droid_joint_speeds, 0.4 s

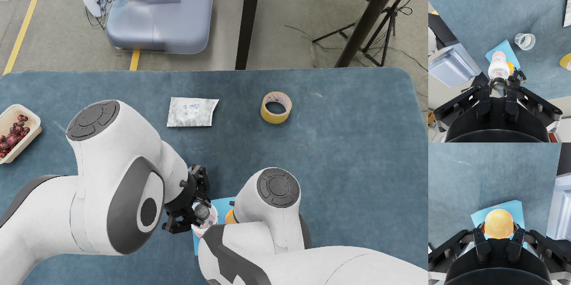R joints 18 -3 11 -163 23 163 60, 331 -77 79, 1 13 -99, -99 15 1, 62. L joints -6 -25 -20 -150 -34 121 -116, 320 14 258, -14 -32 -94, 91 -41 0, 29. Camera 199 -28 871, 41 2 -91, 0 -100 -2

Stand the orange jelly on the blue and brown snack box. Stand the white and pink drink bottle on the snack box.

[0.01, 0.03, 0.00, 0.00, 0.02, 0.03, -0.02, 0.75, 0.00, 0.01, -0.01, -0.01, -0.01, 0.02, 0.01, 1.00]
